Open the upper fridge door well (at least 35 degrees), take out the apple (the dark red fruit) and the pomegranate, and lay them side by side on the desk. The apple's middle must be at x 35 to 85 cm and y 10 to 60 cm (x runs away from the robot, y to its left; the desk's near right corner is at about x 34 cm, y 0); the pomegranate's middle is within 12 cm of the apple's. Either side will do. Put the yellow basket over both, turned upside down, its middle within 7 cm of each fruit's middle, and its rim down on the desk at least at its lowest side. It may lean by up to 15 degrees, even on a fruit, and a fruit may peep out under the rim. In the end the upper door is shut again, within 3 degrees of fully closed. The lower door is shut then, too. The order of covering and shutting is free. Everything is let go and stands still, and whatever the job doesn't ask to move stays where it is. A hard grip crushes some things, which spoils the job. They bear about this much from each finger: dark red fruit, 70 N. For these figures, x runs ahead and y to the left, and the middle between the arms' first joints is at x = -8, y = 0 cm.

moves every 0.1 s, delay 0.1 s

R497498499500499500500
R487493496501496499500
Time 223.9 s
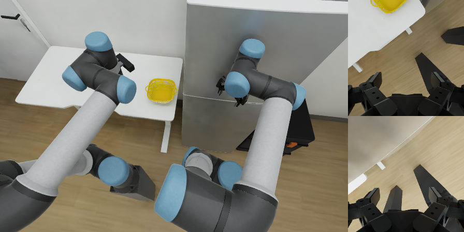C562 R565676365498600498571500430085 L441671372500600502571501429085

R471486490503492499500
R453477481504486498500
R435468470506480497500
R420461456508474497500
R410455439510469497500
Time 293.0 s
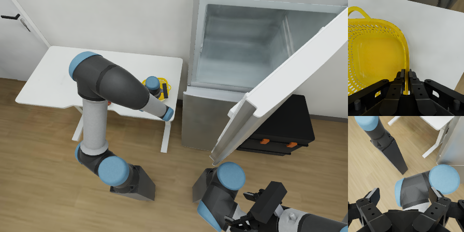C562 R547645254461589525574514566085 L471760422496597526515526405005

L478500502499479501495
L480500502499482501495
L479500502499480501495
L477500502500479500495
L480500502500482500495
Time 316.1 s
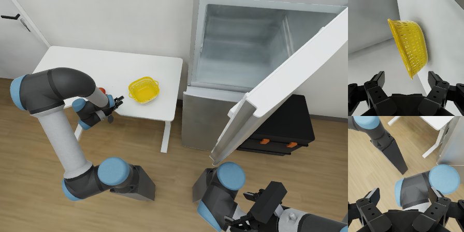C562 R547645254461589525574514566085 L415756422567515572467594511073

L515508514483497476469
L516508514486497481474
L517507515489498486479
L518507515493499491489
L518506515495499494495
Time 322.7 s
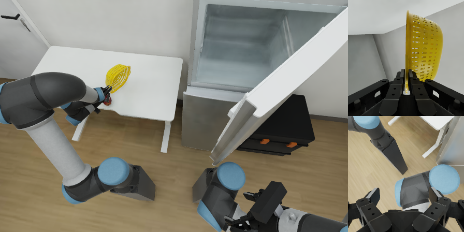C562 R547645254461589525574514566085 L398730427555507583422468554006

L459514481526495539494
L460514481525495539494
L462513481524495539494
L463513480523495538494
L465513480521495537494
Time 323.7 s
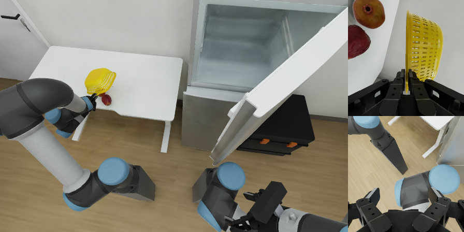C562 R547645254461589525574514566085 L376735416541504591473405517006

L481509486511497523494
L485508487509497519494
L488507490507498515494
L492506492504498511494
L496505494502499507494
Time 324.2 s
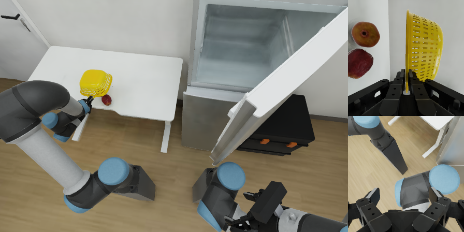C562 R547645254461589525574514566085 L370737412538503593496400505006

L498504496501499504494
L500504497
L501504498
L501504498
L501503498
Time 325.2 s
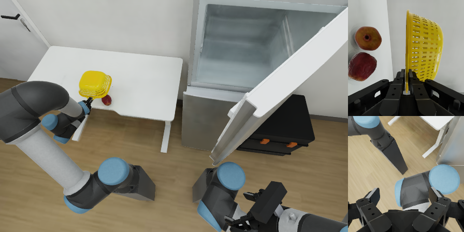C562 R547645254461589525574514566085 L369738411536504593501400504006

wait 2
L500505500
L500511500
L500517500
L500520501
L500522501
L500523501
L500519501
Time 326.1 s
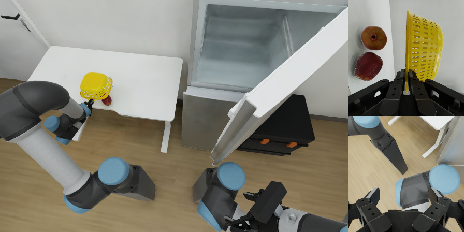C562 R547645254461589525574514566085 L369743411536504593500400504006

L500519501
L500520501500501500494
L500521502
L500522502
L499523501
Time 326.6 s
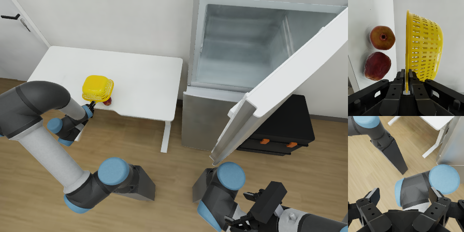C562 R547645254461589525574514566085 L369750411537504593500400504006

L499524501
L499519501
L499519501
L499519501
L499521501
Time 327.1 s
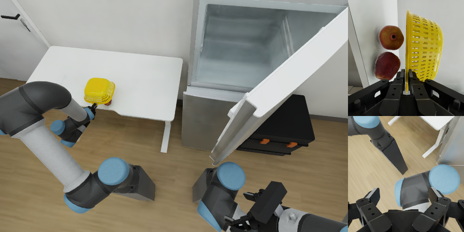C562 R547645254461589525574514566085 L369756411537504593500400504006

L499523501
L499523501
L499522501
L499519501
L499518501
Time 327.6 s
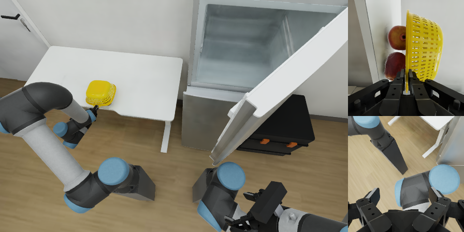C562 R547645254461589525574514566085 L369763411537504593500400504006

L499516501
L499515501
L499514500
L499513500
L499512500
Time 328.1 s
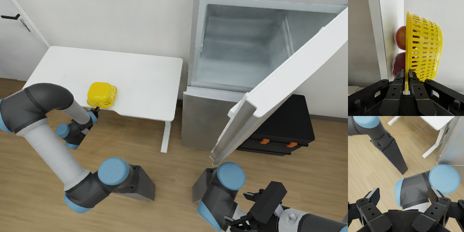C562 R547645254461589525574514566085 L369768411537504593500400504006

L499511501
L499509501
L499508501
L499507501
L499507501
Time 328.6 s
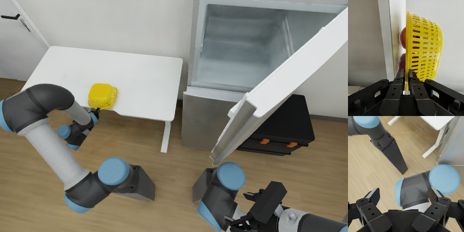C562 R547645254461589525574514566085 L369771411537504593500400504006

L499506501
L499506501
L499505501
L499505501
L499504501
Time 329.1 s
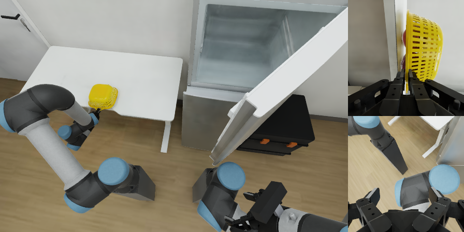C562 R547645254461589525574514566085 L369773411537504593500400504006

L499504501
L499504501
L499504501
L499503501
L499503501
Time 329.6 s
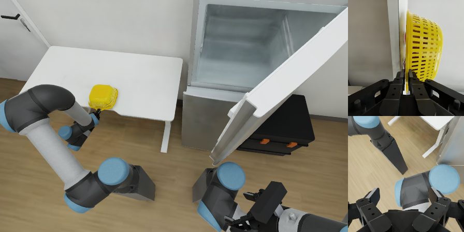C562 R547645254461589525574514566085 L369775411537504593500400504006

L499503501
L499503501
L499504500
L499503500
L499502501
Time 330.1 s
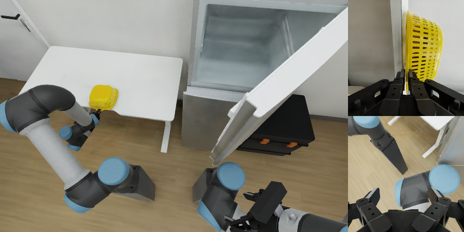C562 R547645254461589525574514566085 L369776411537504593500400504006

hold
hold
hold
L499500500501500500528
L499500500501500500528
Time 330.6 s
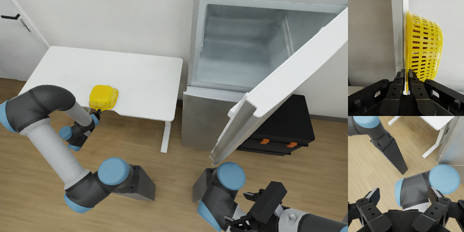C562 R547645254461589525574514566085 L369776411537504593500400504006

L498500494501500500528
L498500488501500500528
L497500482500500500520
L497500478500500499506
L497501476
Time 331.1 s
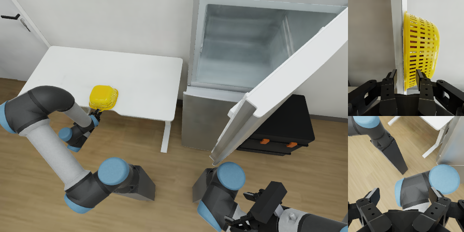C562 R547645254461589525574514566085 L368776409537503593501400503034

L497500475
L497500474
L498500478
L498478480
L499455482
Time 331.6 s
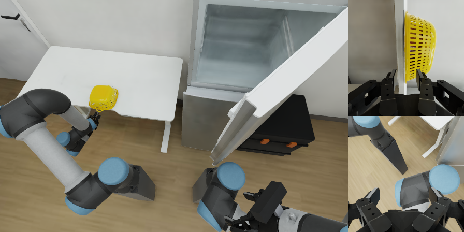C562 R547645254461589525574514566085 L367776402537502593500400503034

L499432484500500500466
L499417486500500500466
L500432490500500500466
L500451493
L501471496500500500476
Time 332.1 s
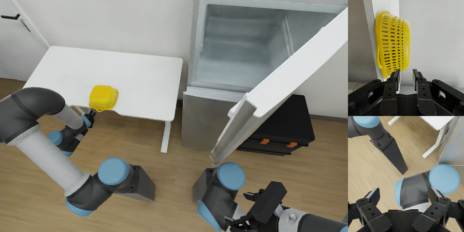C562 R547645254461589525574514566085 L367759398537502593500400503016

L501485497499500500491
L501492498
L501496498
L501498499
hold
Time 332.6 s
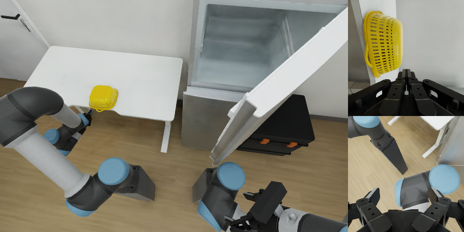C562 R547645254461589525574514566085 L367753397537503593500400503001

hold
hold
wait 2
L504498503501501500499
L516490510501505498499
L534478520500511495499
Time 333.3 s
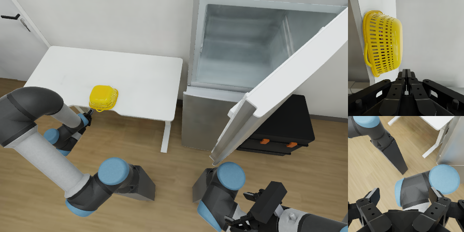C562 R547645254461589525574514566085 L367753397537503593500400503001

L559462532500519492499
L586446540498528490499
L613431544497536488499
L595443534497530490499
L615433529495536489499
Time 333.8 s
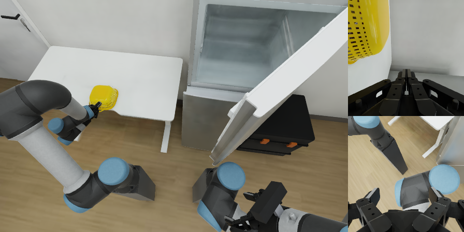C562 R547645254461589525574514566085 L386741407556500583492400505001

L634425520492541489499
L611439512493534491499
L633429501490541491499
L599447496493530494499
L622436483490538495499
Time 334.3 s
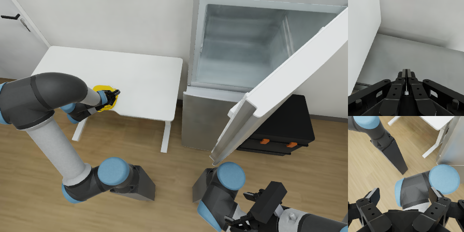C562 R547645254461589525574514566085 L420721414582496556485402515001

L593451483492529497499
L617439466489538497499
L589453471491529498499
L610441452488538500499
L584455460491529501499
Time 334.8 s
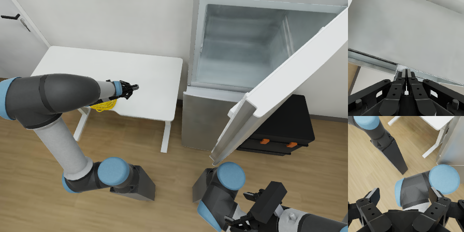C562 R547645254461589525574514566085 L452704409597496525489405529001

L601444438489537503499
L609437417487543506499
L589448429489536505499
L590444411488540508499
L583444399489541510499
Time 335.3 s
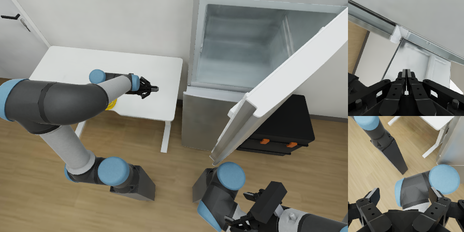C562 R547645254461589525574514566085 L483688391599500487505409542001

L563456417492532509499
L558455407492534511499
L548458404493533513499
L541460401494533514499
L532464405495531514499
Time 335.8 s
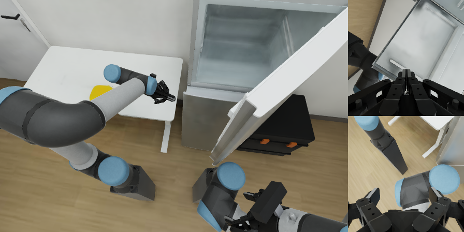C562 R547645254461589525574514566085 L504674365588506452530416545001

L523471418497526512499
L514479438498520509499
L508487460499513506499
L504493476499508504499
L502496488500504502499
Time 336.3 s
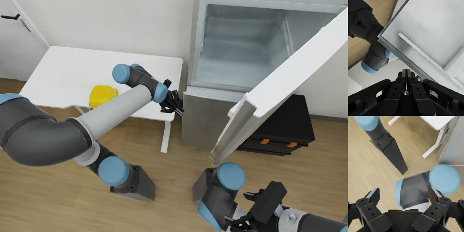C562 R547645254461589525574514566085 L511666343572513432550422538001

L501498494
L501498497
L501499498
hold
hold
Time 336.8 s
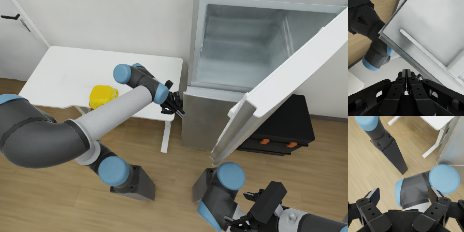C562 R547645254461589525574514566085 L512665341570514430552422536001

hold
L500501497501501500499
L500501490504505499499
L501502478509512497499
L500503463516520494499
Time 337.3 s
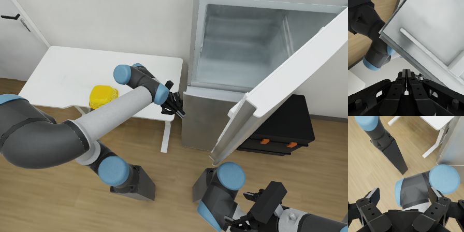C562 R547645254461589525574514566085 L512665339569515429552422534001

L499504449523529491499
L496506438529538488499
L491508431535546484499
L486511429539554480499
L482513431543560476499
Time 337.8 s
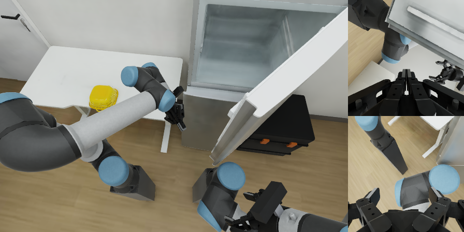C562 R547645254461589525574514566085 L511667323545529416550413497001

L480515437545566472499
L481515446546571467499
L485513457547574464499
L491509467546577460499
L501502476545578458499
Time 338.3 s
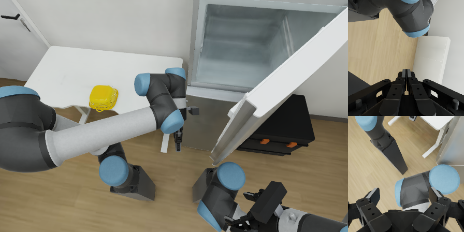C562 R547645254461589525574514566085 L506672304499564423500423436001

L512494482544579456499
L523484485542578455499
L534473486540575454499
L542463483537572454499
L546453480534568455499
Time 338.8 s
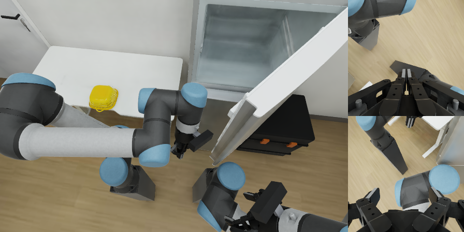C562 R547645254461589525574514566085 L509671298489595469421473445001

L548444475531563456499
L546438471528557458499
L542435469525550460499
L537435469521544464499
L530438470518537468499
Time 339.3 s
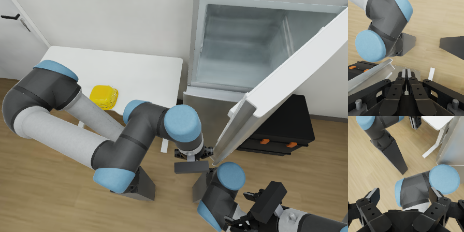C562 R547645254461589525574514566085 L523655291524597499403524505001

L524444473514530473499
L518453478511523478499
L512464484507516484499
L508476490505510490499
L504485494503506494499
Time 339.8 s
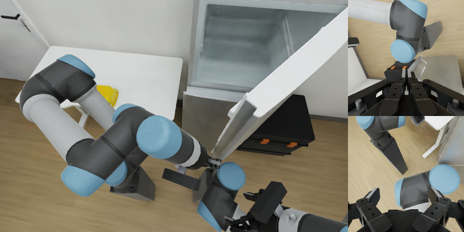C562 R547645254461589525574514566085 L530640284549587502419545537001

L502491497501503497499
L501495499
L501497500
L501497500
L500498500
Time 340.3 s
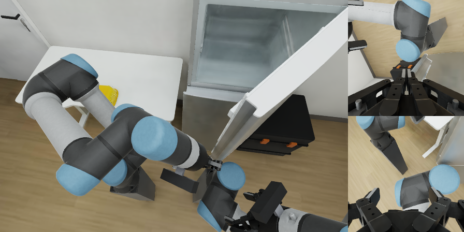C562 R547645254461589525574514566085 L531638283552585502422547541001

hold
hold
hold
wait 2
L504505504505496498499
L508509507510492497499
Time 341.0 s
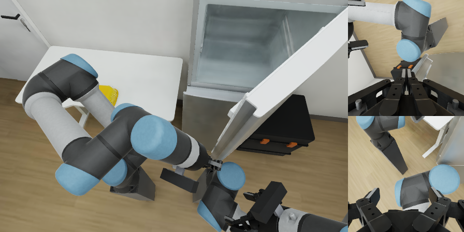C562 R547645254461589525574514566085 L531637283552585502422547541001

L509509507511491496499
L511512508514488495499
L512514509516487495499
L511513508515488495499
L513514508516487494499
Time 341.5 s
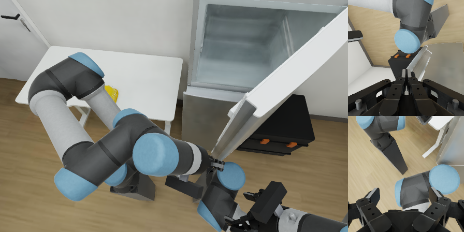C562 R547645254461589525574514566085 L533640286555582517420546538001

L514514508518486493499
L512512506515489494499
L514507501515491491499
L516502496516493488499
L514500494513496488499
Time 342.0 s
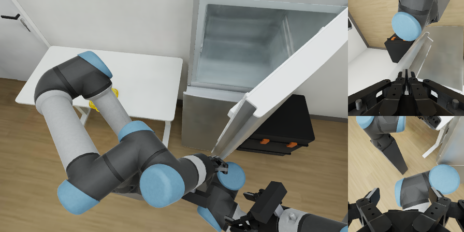C562 R547645254461589525574514566085 L537643288556574537418545535001

L515496491513497486499
L515494489513499485499
L514493488513499485499
L516492487513500485499
L517491487514500484499
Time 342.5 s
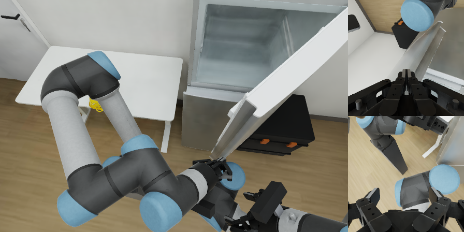C562 R547645254461589525574514566085 L541641286564560549423551538001

L517491488513500484499
L517493495510500488499
L517496502507500491499
L517498508505500495499
L517500513503500497499
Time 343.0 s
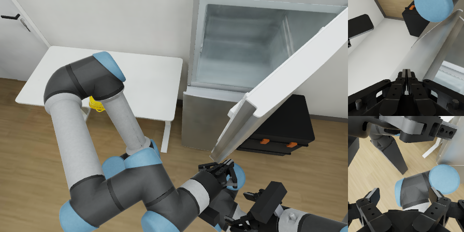C562 R547645254461589525574514566085 L546638285571544555430557544001

L517500516
L517500517
L517500518502500499499
L513501515
L505501515
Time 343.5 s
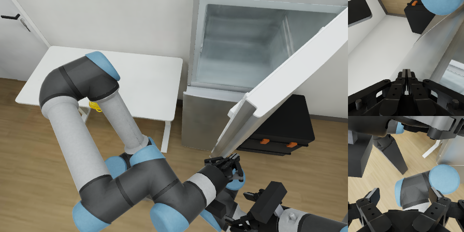C562 R547645254461589525574514566085 L551637289572542556431557545001

L498502516500501500499
L492502517
L488502518499502501499
L486502519
L485502519499502502499
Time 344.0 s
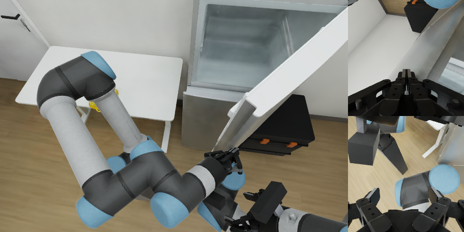C562 R547645254461589525574514566085 L551637294572542555432557545001

L484502519499501503499
L484503519499501503499
L487503516
L487503516
L488503517499501502499
